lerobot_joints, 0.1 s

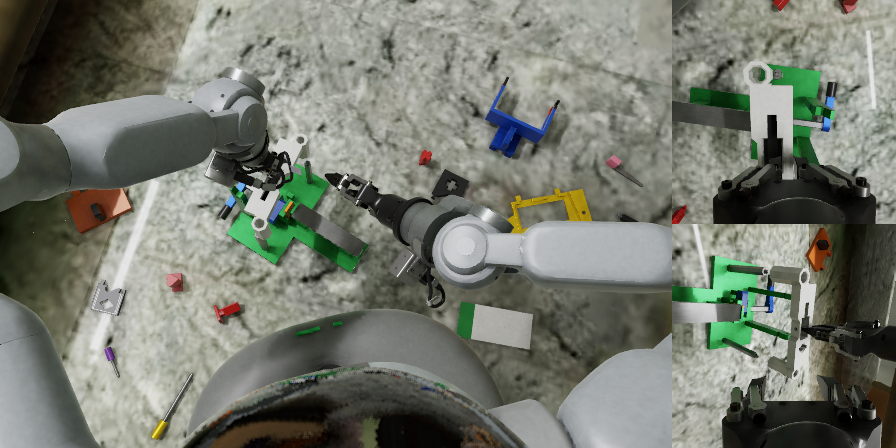R joints -11 28 -64 125 -46 -29 -25, 408 -73 314, 61 44 -65, 35 59 73, 57. L joints -34 -73 104 -82 46 -37 24, 483 47 236, 6 -8 -99, 58 82 -3, 12. Camera 115 -5 1261, 24 -5 -97, -20 -98 0
{"right_j1.pos": -10.6, "right_j2.pos": 28.1, "right_j3.pos": -64.5, "right_j4.pos": 124.6, "right_j5.pos": -46.4, "right_j6.pos": -29.3, "right_j7.pos": -25.4, "right_grip.pos": 59, "left_j1.pos": -33.8, "left_j2.pos": -73.0, "left_j3.pos": 103.5, "left_j4.pos": -82.4, "left_j5.pos": 45.8, "left_j6.pos": -36.9, "left_j7.pos": 24.3, "left_grip.pos": 12}

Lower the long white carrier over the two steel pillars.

{"right_j1.pos": -12.6, "right_j2.pos": 28.2, "right_j3.pos": -63.4, "right_j4.pos": 123.3, "right_j5.pos": -44.1, "right_j6.pos": -29.8, "right_j7.pos": -22.5, "right_grip.pos": 59, "left_j1.pos": -33.0, "left_j2.pos": -73.7, "left_j3.pos": 104.5, "left_j4.pos": -81.7, "left_j5.pos": 49.6, "left_j6.pos": -36.4, "left_j7.pos": 22.2, "left_grip.pos": 0}
